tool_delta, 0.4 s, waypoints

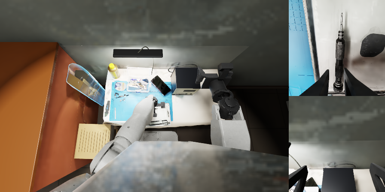R 295 590 284, -1 37 93, 100 1 1, 89. L 38 1042 186, -1 100 0, 6 0 -100, 21. Base. Head 0 75. Camera 1072, 0 97 26, 100 0 0

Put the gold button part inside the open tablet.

R500500500500500500500 L453480463500500466509 B500500500
